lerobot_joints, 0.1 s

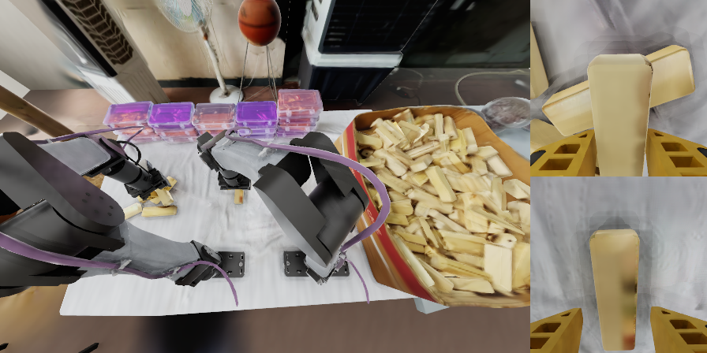R joints 46 113 79 -56 0 47, 251 97 39, 1 0 -100, -1 -100 0, 46. L joints 43 106 67 -51 0 4, 234 375 43, 0 0 -100, 62 -78 0, 30. Camera 54 1 554, 42 -1 -91, -1 -100 0
{"right_j1.pos": 46.2, "right_j2.pos": 112.8, "right_j3.pos": 78.9, "right_j4.pos": -55.9, "right_j5.pos": 0.4, "right_j6.pos": 46.7, "right_grip.pos": 49, "left_j1.pos": 42.6, "left_j2.pos": 105.5, "left_j3.pos": 66.7, "left_j4.pos": -51.4, "left_j5.pos": 0.2, "left_j6.pos": 3.9, "left_grip.pos": 32}

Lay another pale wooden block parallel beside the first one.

{"right_j1.pos": 39.5, "right_j2.pos": 102.8, "right_j3.pos": 79.3, "right_j4.pos": -65.4, "right_j5.pos": 0.0, "right_j6.pos": 55.4, "right_grip.pos": 57, "left_j1.pos": 36.4, "left_j2.pos": 96.8, "left_j3.pos": 65.0, "left_j4.pos": -57.0, "left_j5.pos": -0.1, "left_j6.pos": 3.9, "left_grip.pos": 8}
